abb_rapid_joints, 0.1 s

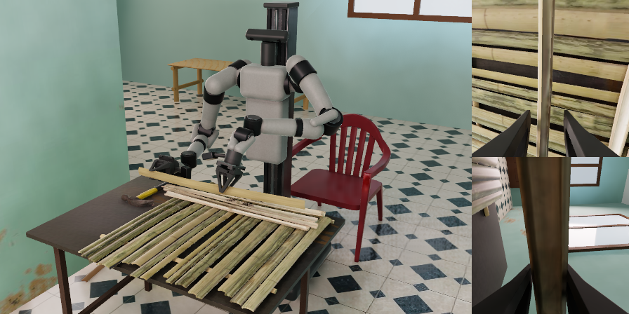R joints 19 31 -11 -122 -73 19 7, 514 -217 142, 99 -3 11, -11 0 99, 28. L joints -36 39 -46 -117 -35 51 -69, 520 82 144, 35 -14 -93, -94 2 -35, 29. Camera 1899 820 831, -84 -42 -34, -45 89 0
T_ROB_R: MoveAbsJ [18.9,30.7,-11.2,-121.6,-73.3,18.7,7.0], vmax, fine, tool0;
T_ROB_R: g_MoveTo 28.4;
T_ROB_L: MoveAbsJ [-35.8,39.4,-45.6,-117.5,-35.0,50.9,-68.8], vmax, fine, tool0;
T_ROB_L: g_MoveTo 29.4;

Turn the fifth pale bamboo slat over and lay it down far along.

T_ROB_R: MoveAbsJ [18.9,30.8,-11.1,-121.7,-73.2,18.6,6.8], vmax, fine, tool0;
T_ROB_R: g_MoveTo 21.7;
T_ROB_L: MoveAbsJ [-35.5,39.3,-45.6,-117.2,-35.1,50.7,-68.5], vmax, fine, tool0;
T_ROB_L: g_MoveTo 0.0;
